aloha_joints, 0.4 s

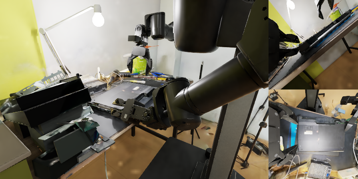R joints -45 -28 78 -124 34 79 83, 313 -19 102, -2 20 -98, 99 13 0, 92. L joints 54 21 4 -104 -109 10 31, 240 286 50, 93 -27 -25, -3 62 -78, 15. Camera -164 714 361, 53 -76 -37, -82 -57 0
[0.949, 0.367, 0.074, -1.816, -1.907, 0.168, 0.539, 0.16, -0.792, -0.491, 1.366, -2.164, 0.587, 1.382, 1.440, 1.00]

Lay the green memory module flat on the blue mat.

[1.126, 0.382, 0.095, -2.108, -1.894, 0.188, 0.378, 0.16, -0.792, -0.491, 1.366, -2.164, 0.587, 1.382, 1.440, 1.00]
